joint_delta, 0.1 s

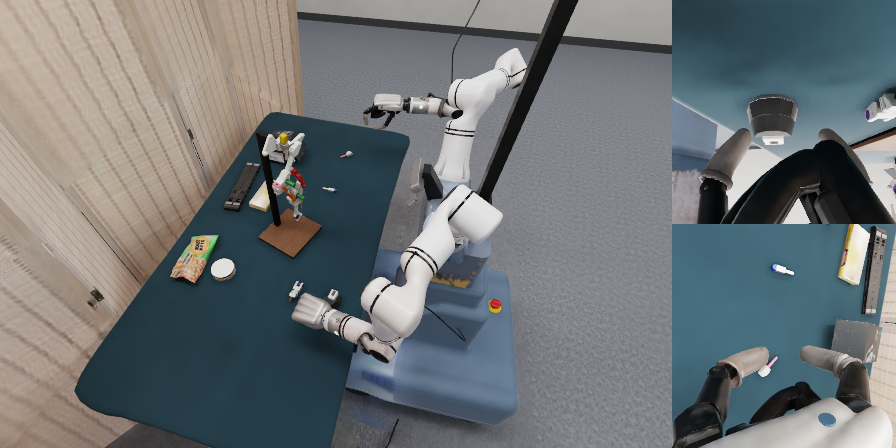R joints 142 71 -124 -105 46 -49 197, 283 -375 238, 48 31 -82, 85 9 53, 28, tips 14 94 120, 4 122 150, -8 77 94, -25 82 78, -43 76 77. L joints -31 -73 17 -86 -99 -68 171, 305 291 51, -13 -72 -68, 98 -21 3, 53, tips 23 88 127, 44 132 144, 34 76 79, 51 74 70, 61 81 51. Camera 133 785 1053, 15 -63 -76, -97 -24 0

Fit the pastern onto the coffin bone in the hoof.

R500500500500500500500507t500500500i500500500l500500500 L425558466414393566592482t498504495i500492499m500500500
